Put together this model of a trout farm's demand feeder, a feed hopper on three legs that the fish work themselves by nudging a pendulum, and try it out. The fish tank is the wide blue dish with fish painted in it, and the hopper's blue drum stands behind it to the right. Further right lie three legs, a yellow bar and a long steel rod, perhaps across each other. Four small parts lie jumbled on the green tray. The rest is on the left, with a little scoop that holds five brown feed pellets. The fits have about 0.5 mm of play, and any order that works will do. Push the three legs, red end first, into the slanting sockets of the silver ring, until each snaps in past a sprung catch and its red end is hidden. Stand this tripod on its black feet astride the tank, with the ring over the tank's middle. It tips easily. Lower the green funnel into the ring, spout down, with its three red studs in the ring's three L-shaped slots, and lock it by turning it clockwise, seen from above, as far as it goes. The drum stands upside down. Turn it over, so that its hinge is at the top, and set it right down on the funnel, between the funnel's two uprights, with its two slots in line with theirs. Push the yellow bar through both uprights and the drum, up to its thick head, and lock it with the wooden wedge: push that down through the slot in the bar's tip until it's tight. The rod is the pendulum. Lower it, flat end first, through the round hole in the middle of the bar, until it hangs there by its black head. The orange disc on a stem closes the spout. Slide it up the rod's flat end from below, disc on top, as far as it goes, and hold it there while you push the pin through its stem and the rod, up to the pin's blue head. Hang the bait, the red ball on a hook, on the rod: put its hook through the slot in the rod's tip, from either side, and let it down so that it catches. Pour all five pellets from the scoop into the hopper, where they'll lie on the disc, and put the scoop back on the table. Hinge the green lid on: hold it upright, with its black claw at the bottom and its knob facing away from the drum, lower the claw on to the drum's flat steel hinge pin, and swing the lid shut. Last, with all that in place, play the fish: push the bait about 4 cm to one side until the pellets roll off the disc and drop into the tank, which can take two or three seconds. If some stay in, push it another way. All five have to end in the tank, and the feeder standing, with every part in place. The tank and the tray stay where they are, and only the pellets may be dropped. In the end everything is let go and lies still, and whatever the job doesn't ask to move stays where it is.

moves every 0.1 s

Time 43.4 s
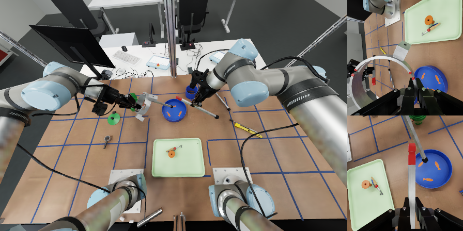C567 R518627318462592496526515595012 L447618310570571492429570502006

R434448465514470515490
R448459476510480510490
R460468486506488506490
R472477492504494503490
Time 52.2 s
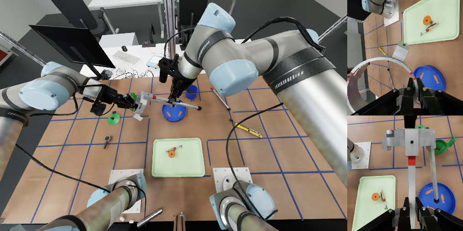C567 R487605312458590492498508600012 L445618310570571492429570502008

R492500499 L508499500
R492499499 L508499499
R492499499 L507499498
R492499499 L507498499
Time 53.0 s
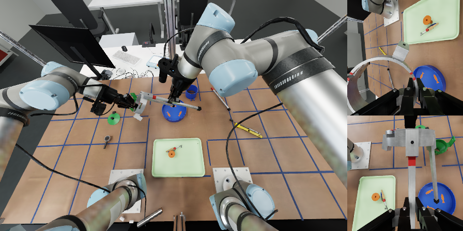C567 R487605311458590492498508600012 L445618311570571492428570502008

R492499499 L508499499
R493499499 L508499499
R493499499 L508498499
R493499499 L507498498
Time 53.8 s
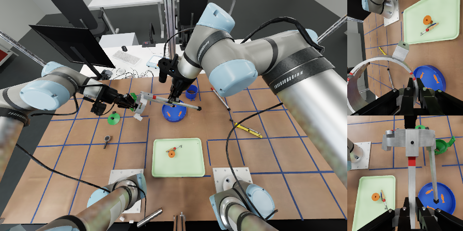C567 R487605312458590492499508600012 L445618311570571492428570501008

R493499499 L507498499
R493499499 L507498499
R492499499 L507499500
R492499499 L507499500
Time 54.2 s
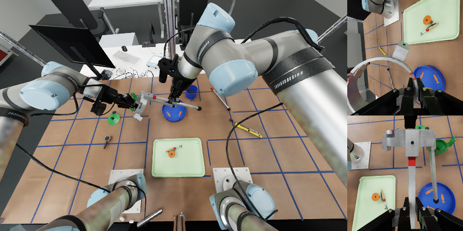C567 R487605311458590492499508600012 L445618311570571492428570501008

R492499499 L507499499
R493499499 L507499498
R492498499500499500490 L507499499
R492497499499500499490 L507499499
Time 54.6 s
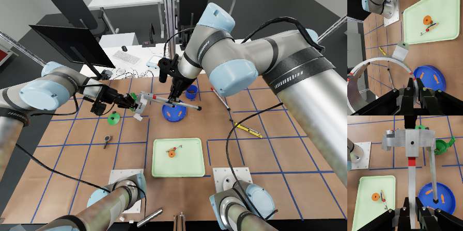C567 R487605312458590492498508600012 L445618311570571492428570502008

R491495499499499498490 L507499499
R489494499498499497490 L507499498
R488494499 L507498498
R487494500 L506499499
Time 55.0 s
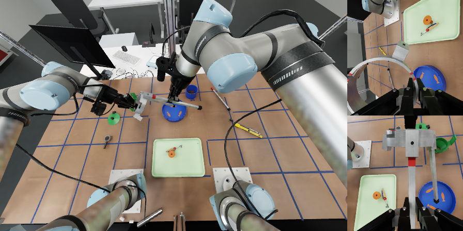C567 R486604312461592491498509600013 L445618311570571492428570502009

R487496500 L506499499
R488497499 L507498499
R488499499 L507498499
R488499500 L507498500
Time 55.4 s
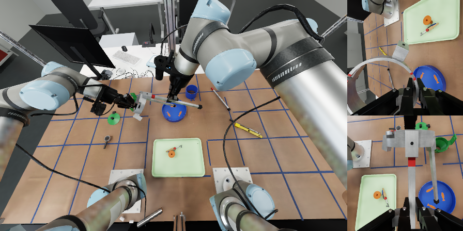C567 R486603312462592491498509600013 L445618311570571492428570501010

R489499499 L507498499
R490499499 L508498499
R490500498 L508498499
R490500499 L509499499
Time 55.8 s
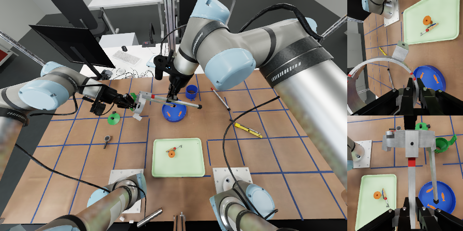C567 R486603312462592491498509600013 L444618311570571492428570502010

R490500499 L509499499
R491500499 L508499498
R491500499 L508499498
R491500499 L508499499
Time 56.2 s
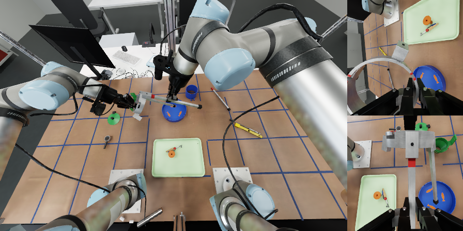C567 R485603312462592491498509600013 L444618310570571492428570502010

R491500499 L508499499
R491500499 L508499499
R492500499 L508498498
R492500499 L508498499
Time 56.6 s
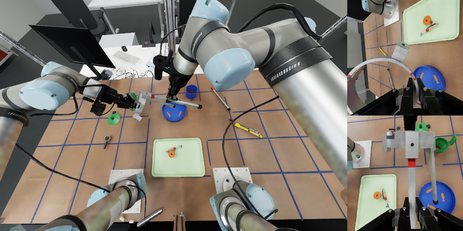C567 R485603312462592491498509600013 L444618310570571492429570501010

R492500499 L508498499
R492500499 L508498500
R492500499 L508498499
R492500499 L507498499
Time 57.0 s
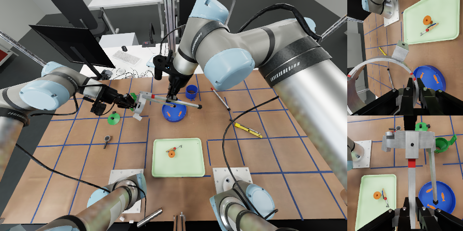C567 R485603312462592491498509600013 L445618310570571492428570501010

R492500499 L507498499
R491500498 L508499499
R492500498 L508499499
R492500499 L507499499
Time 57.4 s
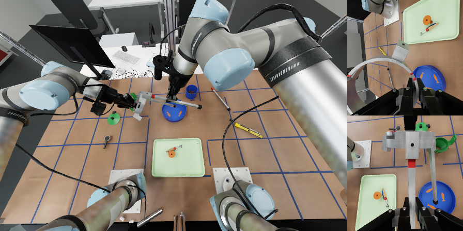C567 R485603312462592491499509600013 L445618311569572492428570501010

R492500499 L507499499
R492500499 L508499499
R492500499 L508499499
R492500499 L508499499
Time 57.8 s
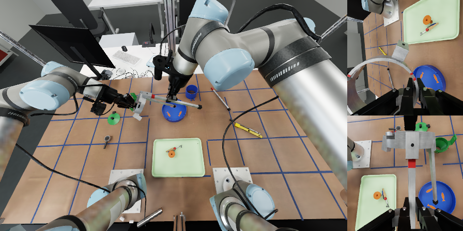C567 R485603312462592491499509600013 L445618311569572492428570502010

R492500499 L507499498
R492500499 L507499498
R492500499 L507499499
R492500498 L507499499
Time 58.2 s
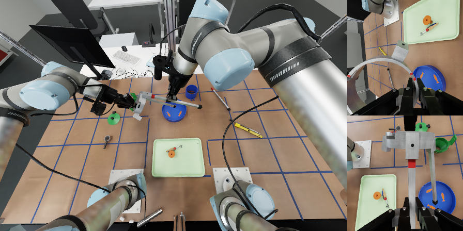C567 R485603312462592491499509600013 L445618311569571492428570501010

R492500498 L507498499
R493499499 L507498499
R493499499 L507498499
R493499499500500500490 L508498500
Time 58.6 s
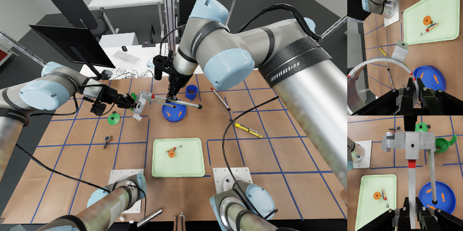C567 R485603312462592491498509600013 L445618310570571492429570501010

R493498499499500499490 L508498500
R491496499499500498490 L507498499
R491495499498500497490 L507498499
R489495499498500497490 L507499499
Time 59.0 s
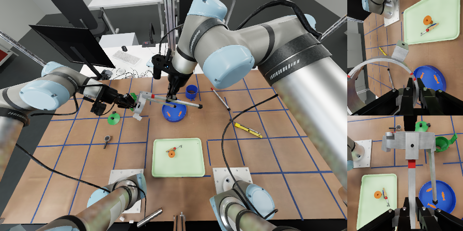C567 R485602312464593490499510599013 L445618310570571492429570501010

R487495500 L507499499
R488496499 L507499499
R488498499 L507499499
R489499499 L507499499
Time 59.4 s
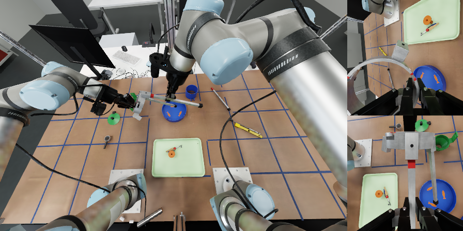C567 R485601312465593489499511599013 L445618311570571492428570501011

R489499499 L507499499
R490500498 L507499499
R490500498 L507499498
R490501499 L507499499
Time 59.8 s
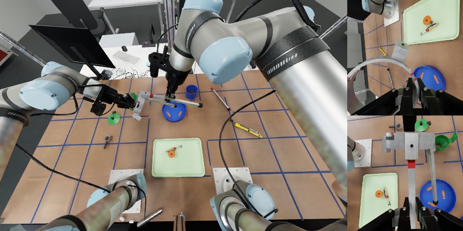C567 R484601312466593489500511599013 L445618311570571492428570502011

R491501499 L508499499
R491501499 L508499499
R492501499 L508498499
R491501499 L508498499
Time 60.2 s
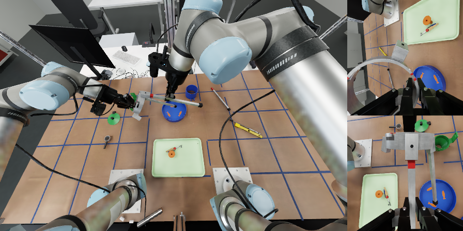C567 R484601312465593489499511599013 L445618310570571492429570501011

R491500499 L508498500
R491500499 L508498499
R491500499 L507498499
R492500499 L507498499
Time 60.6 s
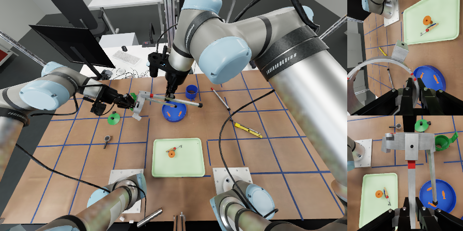C567 R484601312466593489499511599013 L445618310570571492428570501011

R492501499 L508498499
R492501499 L508498500
R492501499 L508498499
R492501499 L507498499
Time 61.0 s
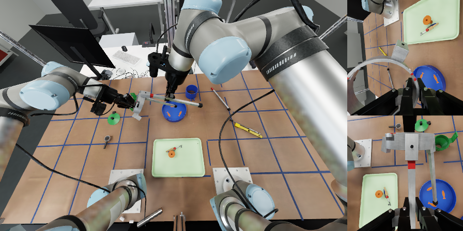C567 R484601312466593489500511599013 L445618311569572492428570501011

R492501499 L507498499
R492501498 L508499500
R492500498 L507499500
R492500498 L507499499
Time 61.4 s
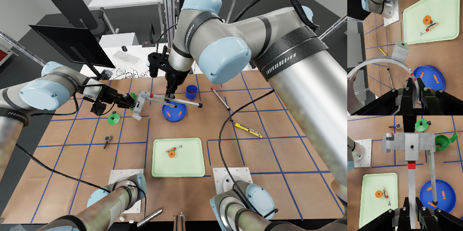C567 R484601312466593489500511599013 L445618311569572492428570502011

R492500499 L507499499
R492500499 L507499499
R492501499 L508499499
R492501499 L507499499
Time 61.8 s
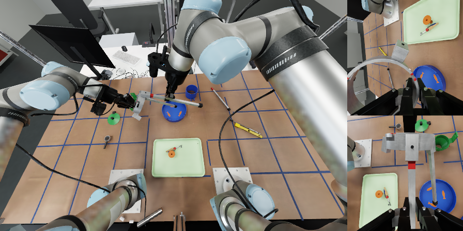C567 R484601312466593489500511599013 L445618311569572492428570502011

R492501499 L507498498
R492501499 L507498499
R492501499 L507498499
R492500499 L507498500
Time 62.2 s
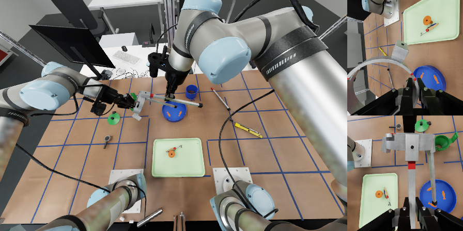C567 R484601312466593489500511599013 L445618310570571492428570501011

R492500499 L507498499
R492500499 L507498499
R493500499 L507498499
R493499499499500500490 L507498499
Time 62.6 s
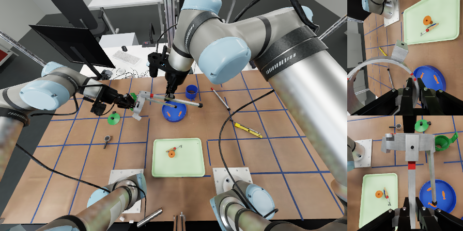C567 R484601312466593489499511599013 L445618310570571492428570501011

R493498499499500499490 L507498500
R492497499498501498490 L507498499
R491496498498501497490 L507498499
R490496499498501497490 L507498499
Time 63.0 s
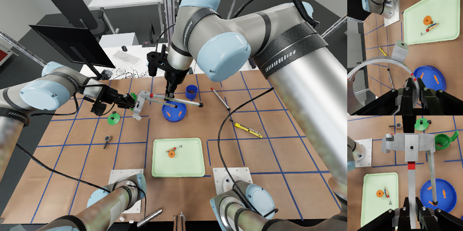C567 R484600312467594489501512599013 L445618310570571492429570501012

R488496499498501498490 L506498500
R488497499 L506498499
R489498499 L506498499
R490500499 L506498499
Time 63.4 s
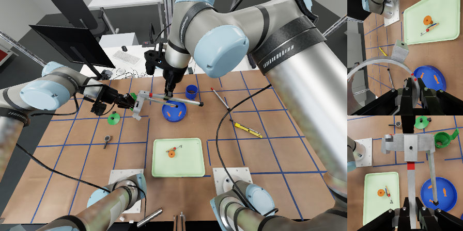C567 R483599312469594488502513599013 L445618310570571492429570501012

R489500499 L506498499
R490501499 L506498499
R491501498 L506498499
R491501499 L507498500
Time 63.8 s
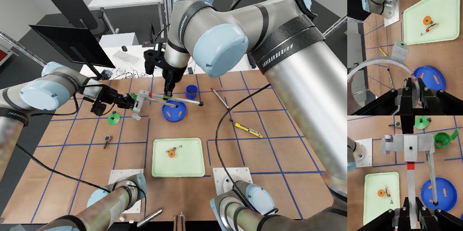C567 R483599312469594488502514599013 L445618310570571492429570501013

R491501499 L507498500
R492501499 L507498500
R492502499 L507498499
R492502498 L507498499
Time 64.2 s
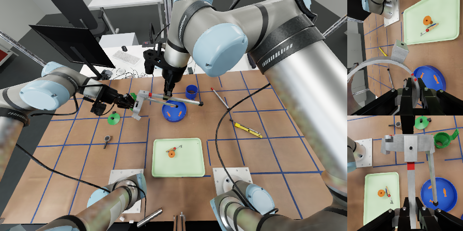C567 R482599312469594488502514599013 L445618310570571492428570501013

R492502499 L507498500
R492502499 L507498500
R492502499 L507498499
R492502499 L507498499
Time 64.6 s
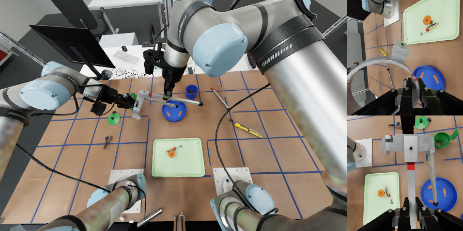C567 R482599312469594488502514599013 L445618311569571492428570501013

R492502499 L507498499
R492501499 L507498500
R492501499 L507498500
R492501499 L507498499
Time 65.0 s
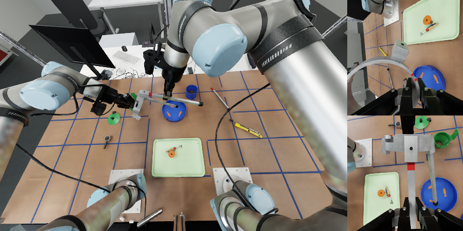C567 R482599312469594488502514599013 L445618311569571492428570501013

R492501499 L507498499
R492501499 L507498499
R492501498 L507499500
R492501498 L507499500
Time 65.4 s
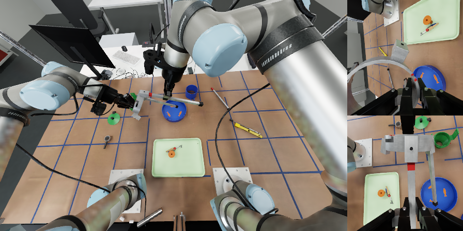C567 R482599312469594488502514599013 L445618311569572492428570501013

R492501499 L507499499
R493501499 L507498499
R493501499 L507498499
R493501499 L507498499
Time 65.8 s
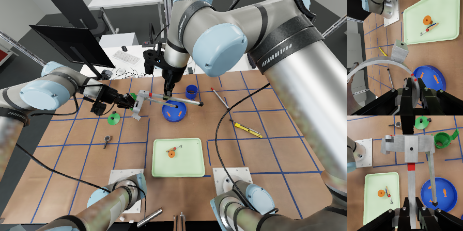C567 R482599312469594488502514599013 L445618311569571492428570502013

R493501499 L507498499
R492501499 L506498499
R493501499 L506498499
R492501499 L506499499
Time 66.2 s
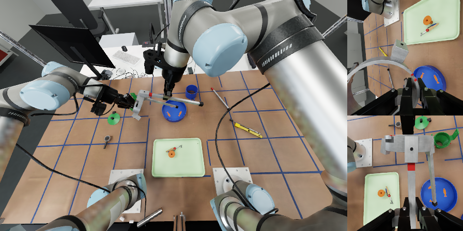C567 R482599312469594488502514599013 L445618310570571492428570501013

R492502499 L506499499
R492501499 L506499499
R493501499 L506498499
R493501499 L506498499
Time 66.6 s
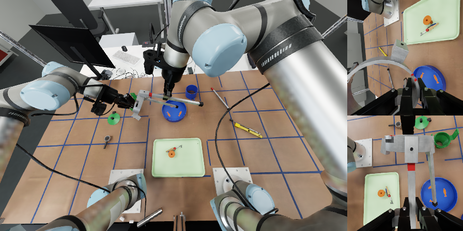C567 R482599312469594488502514599013 L445618310570571492428570501013

R493501499 L506498499
R493501499 L506498499
R493501499 L506498499
R493501499 L506498499
R493501499 L506498499
R494501499 L506498499
R494501499500499500490 L506498500
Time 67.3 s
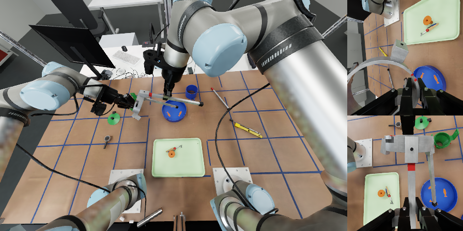C567 R482599312469594487502514599013 L445618310570571492429570501013

R496500498499500499490 L506498500
R498500498 L506498499
R501499497497500498490 L506498499
R503499497497500497490 L506498499
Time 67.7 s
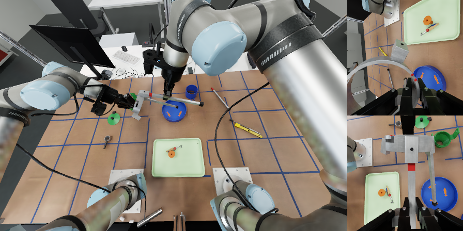C567 R482599312470595487502514599013 L445618310570571492429570501013

R505499498496500497490 L506498500
R506500498497501498490 L505498500
R506502498 L504499500
R506504499498501502490 L503499500
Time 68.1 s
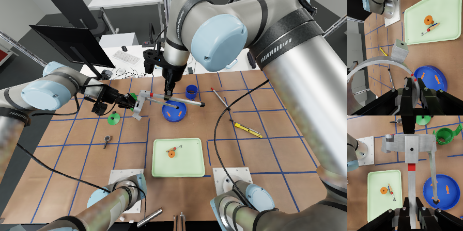C567 R484599311472595485503517599013 L446618310570571492429570502012

R506506499499501504490 L502499499
R505508498499500505490
R505507499500500506490 L501500499499500500489
R504508499501500506490 L500500499499500500489
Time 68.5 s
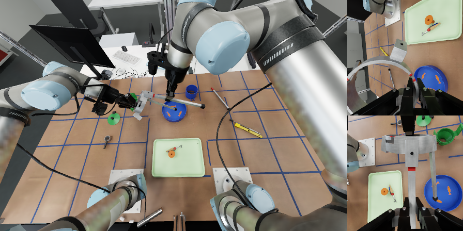C567 R485601311469594483503518598013 L447618310570571492429570502010

R504507499501500506490 L500500499499500500490
R503506499501500505490
R502504500501500504490
R501502500
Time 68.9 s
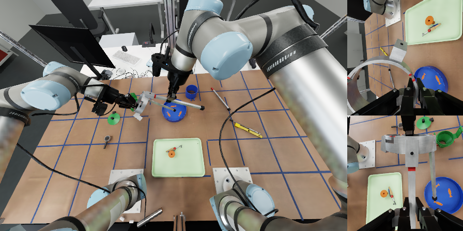C567 R486603311465592484502518598013 L447617310570571491429570501008

hold
hold
hold
hold
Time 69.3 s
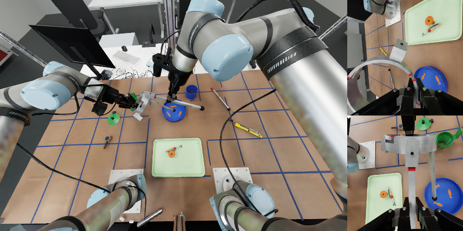C567 R486603311464592484502518598013 L447617310570571491429570501008

hold
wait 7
R500500499499501501490
R499501499
R498501498498502501490
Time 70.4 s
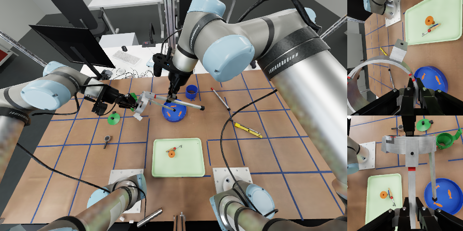C567 R486603311463592484502518598013 L447617310570571491429570501008

R497501498497502501490
R496500498498502501490
R494500499498502502490
R493499499
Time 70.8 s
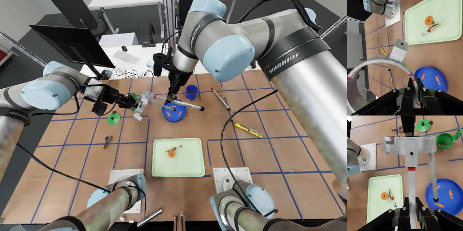C567 R485602310462591484503519598013 L447618310570571491429570501008

R493499500
R494500500
R495500500
R496501500
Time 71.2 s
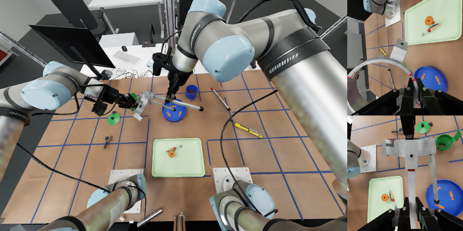C567 R484602310461591484504519598013 L447618310570571491429570501008

R497501501
R497501501
R498501501
R498501500
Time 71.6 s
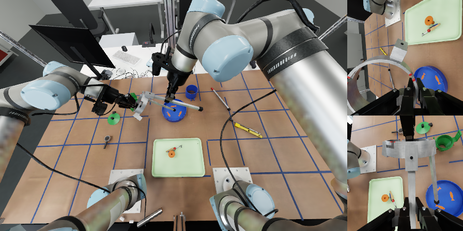C567 R484602310461591483504520598013 L446618310570571491429570501008

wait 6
R501501500
R501501500500500501490
R502504500500500503490
R502506499500500504490
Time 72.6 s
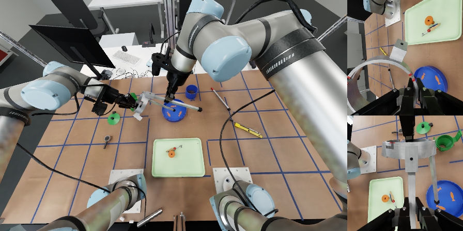C567 R483603311461590483504520598013 L446618310570571491429570501008

R503508499501500506490
R503508498501500507490
R503507498501500506520
R503506499501500505520
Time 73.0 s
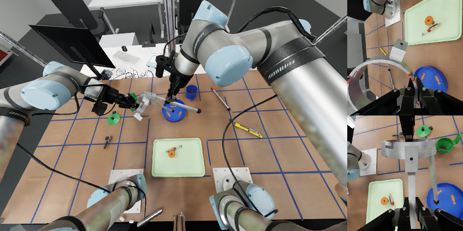C567 R484605311456588483503520598013 L446618310570571491429570501007

R502504499501500503520
R502502499500500502520
R503501499500500501510
R502500499
